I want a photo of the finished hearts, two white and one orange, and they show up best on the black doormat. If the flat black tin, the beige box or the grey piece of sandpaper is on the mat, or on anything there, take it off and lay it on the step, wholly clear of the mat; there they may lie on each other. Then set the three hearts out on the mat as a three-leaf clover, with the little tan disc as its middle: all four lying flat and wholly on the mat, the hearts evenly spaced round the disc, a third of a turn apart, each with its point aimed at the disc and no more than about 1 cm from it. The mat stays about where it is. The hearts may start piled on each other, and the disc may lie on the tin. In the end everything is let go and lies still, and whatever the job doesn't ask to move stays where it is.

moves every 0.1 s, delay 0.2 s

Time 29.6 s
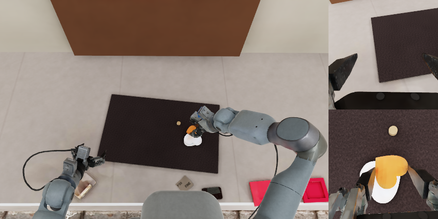C562 R535829395467591523558501581054e604696327 L425795360522558579596502471102e392753212

R496505520
R495505519
R497504516501501499490
R498503512
R498503509
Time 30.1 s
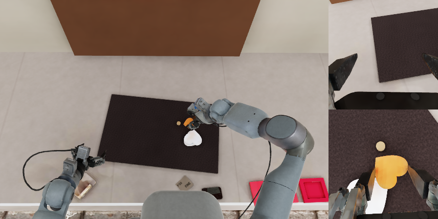C562 R532830407467591524559500581054e597701331 L425795360522558579596502471102e392753212

R499502508
R499502508
R498501508
R498502508
R499501506
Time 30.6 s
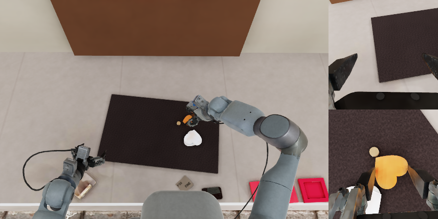C562 R531831411468591525559499581054e594703332 L425795360522558579596502471102e392753212

R500500503
hold
hold
hold
R499503499
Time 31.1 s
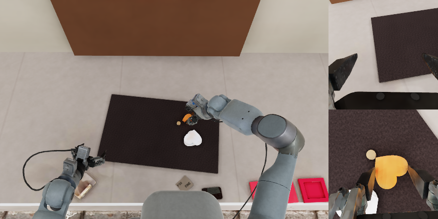C562 R530832413468591525559499581054e592704333 L425795360522558579596502471102e392753212

R499506499
R499508499
R499507501
R500507501
R500508500
R500505500
R500505500
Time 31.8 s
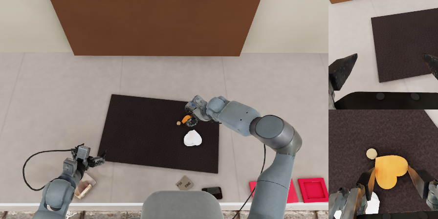C562 R530835412468591524559500581054e591707333 L425795360522558579596502471102e392753212

R501506501
R501508501
R500506501
R500504501
R501502500500500500514
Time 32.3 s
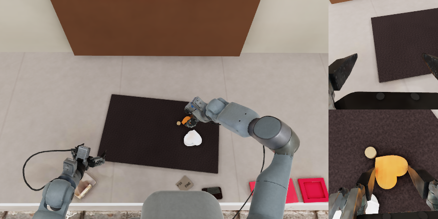C562 R530838412468591524559500580054e591709334 L425795360522558579596502471102e392753212

R501501500500500500511
R501500500500500500508
hold
hold
hold
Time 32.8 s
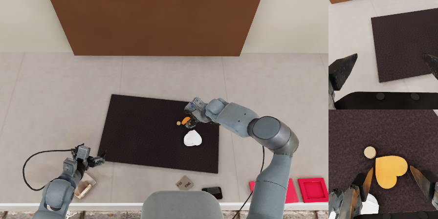C562 R530839412468591524559500580064e591709334 L425795360522558579596502471102e392753212

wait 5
R500490500
R500480500
R502471489500506500536
R504468476500511500536
R502482463499511501526
R499495463499510501508
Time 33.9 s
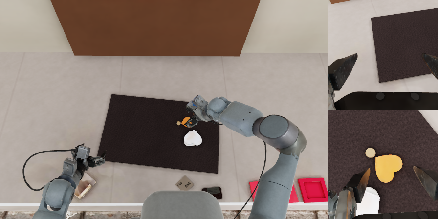C562 R532831411470592527565499576082e595704332 L425795360522558579596502471102e392753212

R500503467499509501500
R498501481499505501500
R498500486499504501500
R501501488500505500500
R501503485500505500500
